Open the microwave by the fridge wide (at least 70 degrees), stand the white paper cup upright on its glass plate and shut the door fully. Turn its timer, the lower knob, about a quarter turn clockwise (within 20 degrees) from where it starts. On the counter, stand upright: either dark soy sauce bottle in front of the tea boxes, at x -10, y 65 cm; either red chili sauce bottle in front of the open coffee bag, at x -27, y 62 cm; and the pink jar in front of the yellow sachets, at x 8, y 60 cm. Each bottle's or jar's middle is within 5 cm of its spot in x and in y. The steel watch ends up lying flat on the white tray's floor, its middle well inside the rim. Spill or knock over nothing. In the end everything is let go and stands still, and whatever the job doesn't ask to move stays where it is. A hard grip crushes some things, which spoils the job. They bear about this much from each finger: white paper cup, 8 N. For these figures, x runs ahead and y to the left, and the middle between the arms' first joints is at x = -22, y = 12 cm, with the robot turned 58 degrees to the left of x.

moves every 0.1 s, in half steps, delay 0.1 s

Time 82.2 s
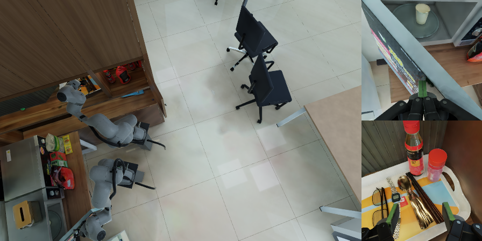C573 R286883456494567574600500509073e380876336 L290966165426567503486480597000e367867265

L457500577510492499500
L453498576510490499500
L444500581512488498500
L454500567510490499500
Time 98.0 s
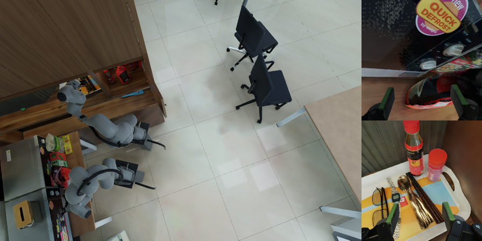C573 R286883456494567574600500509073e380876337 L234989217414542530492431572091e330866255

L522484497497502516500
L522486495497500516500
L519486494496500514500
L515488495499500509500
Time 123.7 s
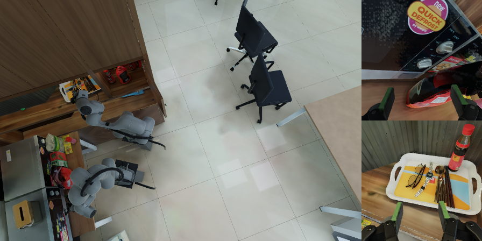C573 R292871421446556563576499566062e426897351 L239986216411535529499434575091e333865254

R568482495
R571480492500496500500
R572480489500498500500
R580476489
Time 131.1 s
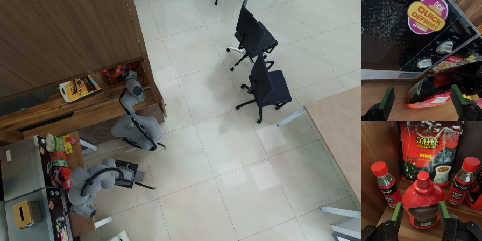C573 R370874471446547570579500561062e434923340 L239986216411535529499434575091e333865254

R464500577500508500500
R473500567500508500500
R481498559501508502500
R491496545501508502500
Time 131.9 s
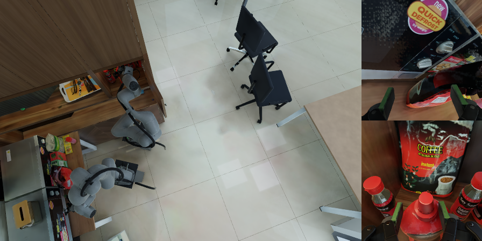C573 R364875479446547570579499561062e433915343 L239986216411535529499434575091e333865254

R502498525499506503460
R501498523498506501460
R499502515497504499460
R497506509497502499460
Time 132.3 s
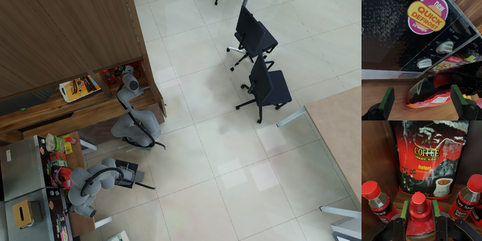C573 R364873482448546572581500559036e433914344 L239986216411535529499434575091e333865254

R497510503497502499464
R500510500497500499464
R501510497497500499464
R501510496
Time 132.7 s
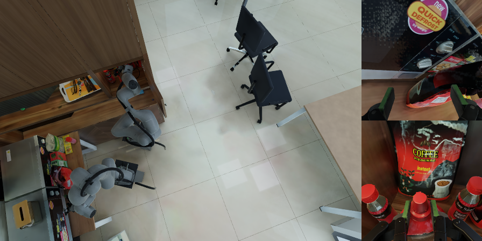C573 R364873483448546572581500558036e432912345 L239986216411535529499434575091e333865254

R501510496
R501510496
R501510496
R510500491
R519492486
R527482481
R536474476
R533474477
R527474479
R519474479
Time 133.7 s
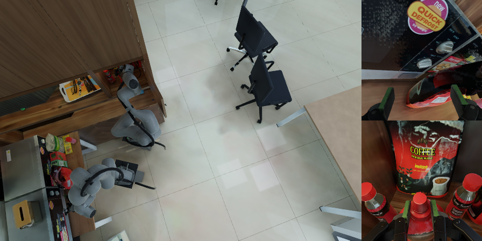C573 R367873483449549571582501558036e432912345 L239986216411535529499434575091e333865254

R517474480
R513474481506496500490
R507474483507496502490
R502474487508496504490
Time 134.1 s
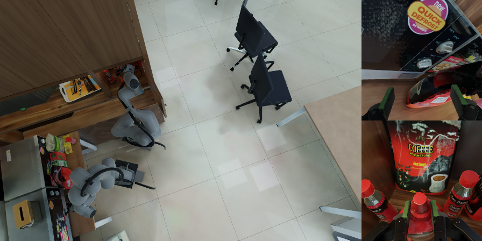C573 R369873481449550571582501558036e432913344 L239986216411535529499434575091e333865254

R499478490507498502490
R498486494
R498492501
R499498504
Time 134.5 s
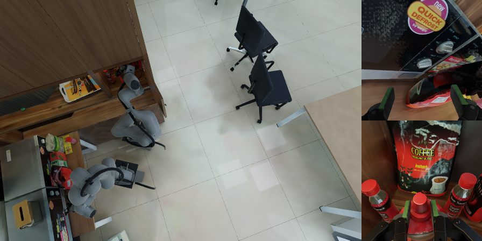C573 R369870479448547571581500559036e433914344 L239986216411535529499434575091e333865254

R499500504
R500500506
R496498476501500502490
R493498446501498502490
R490496417500496500490
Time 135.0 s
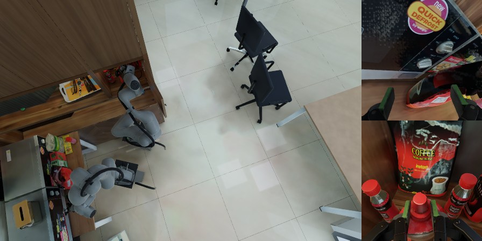C573 R368869478448547571581500559036e432915343 L239986216411535529499434575091e333865254

R491502419
R490508411500490500490
R487512408500484500490e498554461
R483512401498480501490e499556465
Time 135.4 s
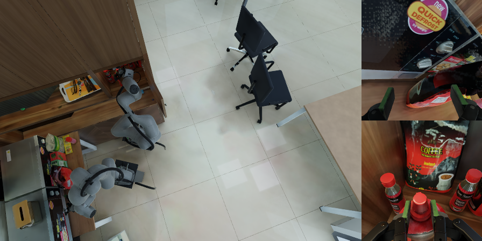C573 R367867468446547570579499561036e432918338 L239986216411535529499434575091e333865254

R486512418498484501490
R486510418500478500490
R483510415500472500490
R480510410500466500490e506542492
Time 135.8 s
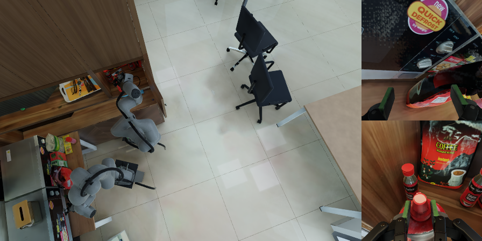C573 R365867454439547564572499570036e431924334 L239986216411535529499434575091e333865254

R475506403498458501490e511540503
R474504399498452501490
R486502429498464501490
R485500433500460500490e514512519
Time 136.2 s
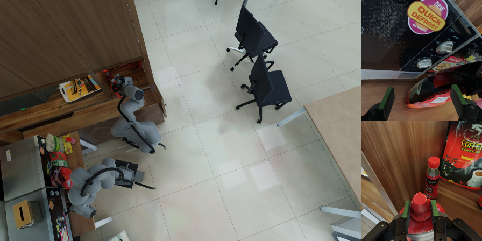C573 R361868440427547550557499582036e432929334 L239986216411535529499434575091e333865254

R481498435498454501490e517504528
R474500426498446501490
R472500425496444501490
R467502422496440501490e528496548
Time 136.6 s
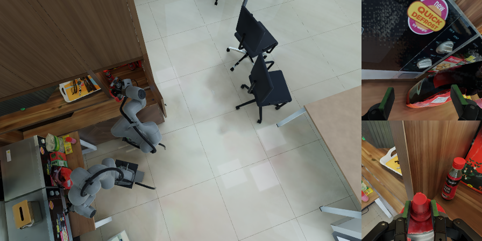C573 R357867429418547534537498593036e434930336 L239986216411535529499434575091e333865254

R462506420496438501490e525494546
R459510417496442501490
R457514419496446499490
R465512438496458499490
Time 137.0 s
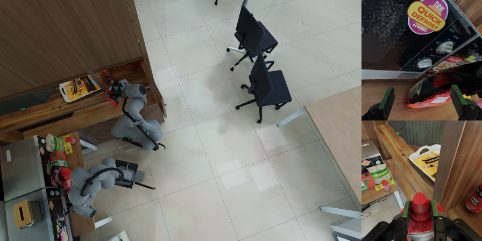C573 R350868417412546509509498600036e437930341 L239986216411535529499434575091e333865254

R461514437496460499490e502484512
R453516431496458499490e497480505
R454518435495462497490
R448522437494464496490
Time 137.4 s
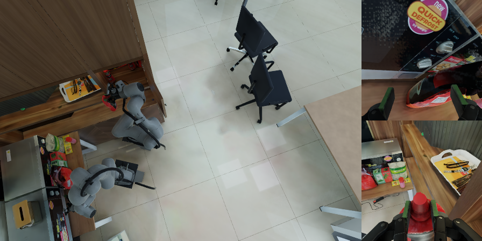C573 R345868408411546493491497600036e438930344 L239986216411535529499434575091e333865254

R443524434494464496490e494474500
R444522432494464496490e494474500
R441524429494462496490
R441524427494462496490
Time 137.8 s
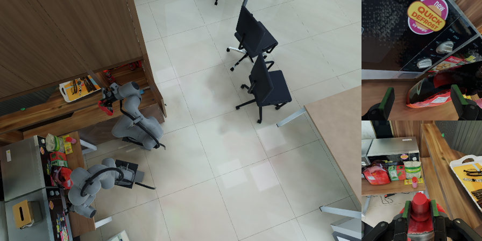C573 R337871396415546476471497596036e438928344 L239986216411535529499434575091e333865254

R438526425495462497490e500474513
R457520444493470498490e495476504
R457518444493470498490
R456520441495470497490
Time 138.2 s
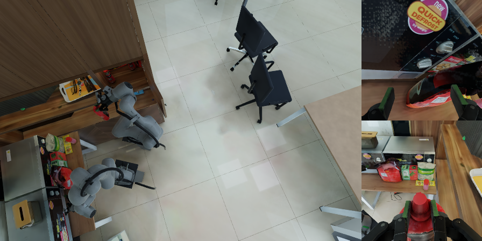C573 R328874387420547463457497590036e437925345 L239986216411535529499434575091e333865254

R448520430494466496490
R458518440494472496490e495470512
R453518439492470496490e497468516
R449516441493470498490
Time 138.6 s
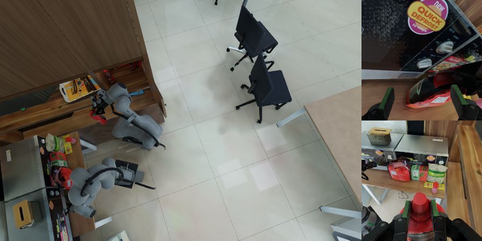C573 R321877377426548453445497583036e437922347 L239986216411535529499434575091e333865254

R445518434493468498490
R455514445493474498490
R453514444493474498490
R449514441493472498490
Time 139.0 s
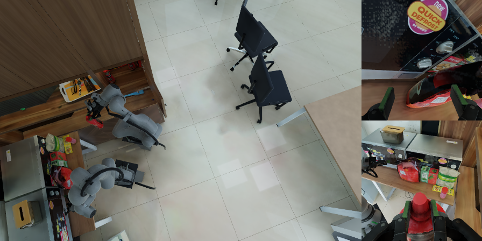C573 R314880369433549443434497575036e436917349 L239986216411535529499434575091e333865254

R444516432493470498490
R455512445493474498490
R453514444493474498490
R452514442491474499490
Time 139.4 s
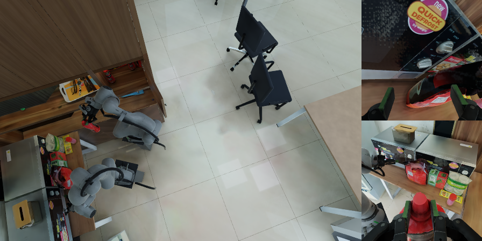C573 R306883360442549435425497566036e436911355 L239986216411535529499434575091e333865254

R445516434491472499490
R457514444493476498490
R454516443493476498490
R454516441493476498490
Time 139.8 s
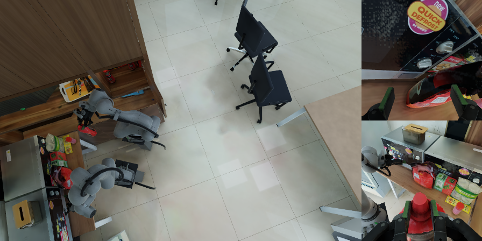C573 R298887351450549429418497556036e434904360 L239986216411535529499434575091e333865254

R450518434493474498490
R459514446492478496490
R459516444492478496490
R456518441492478496490
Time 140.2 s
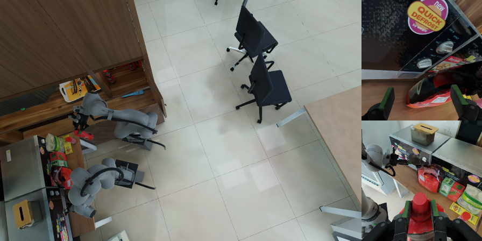C573 R291891343458549424412498547036e429896365 L239986216411535529499434575091e333865254

R451518434493476498490
R463512445493480498490
R461514443492480496490e450442548
R460514441492480496490e443440546
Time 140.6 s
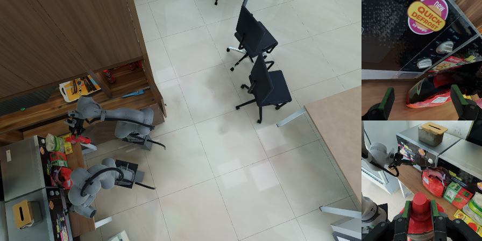C573 R284897334465549420408498539036e423888370 L239986216411535529499434575091e333865254

R456514434493478498490
R463506445493482498490
R461512445495482497490
R459516444495484497490
